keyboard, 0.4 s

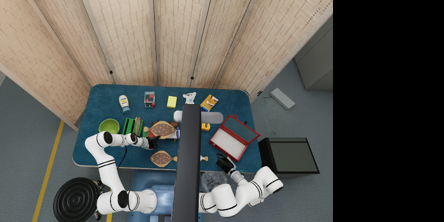R 355 1160 260, -60 -49 63, 7 75 66, 19, tips -30 84 133, -35 118 132, -30 80 72, -46 84 67, -64 89 60. L -24 1174 395, 72 1 69, -4 100 3, 5, tips 32 89 129, 37 111 127, 32 81 71, 49 85 65, 65 90 57. Camera 1297, 1 89 45, 100 -2 0

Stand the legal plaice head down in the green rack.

R> z7 L> a28 r93 w16 i5 e9 j9 x5
